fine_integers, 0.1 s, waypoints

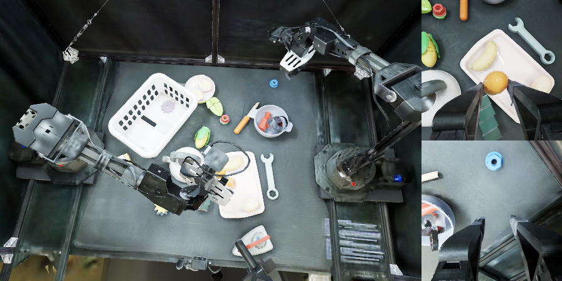R 316 -278 130, 1 0 -100, 73 -68 1, 31. L -65 -41 157, 52 -41 -75, -53 -84 10, 26. Camera -249 -24 942, 34 2 -94, 6 -100 0
31569,-27793,13012,28773,12467,97,3094,-6545,-4079,15670,26115,-6999,9348,2569

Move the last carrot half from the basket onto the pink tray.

31544,-27809,12970,28770,12461,41,3234,-9804,-6941,13070,25010,-8275,9276,0
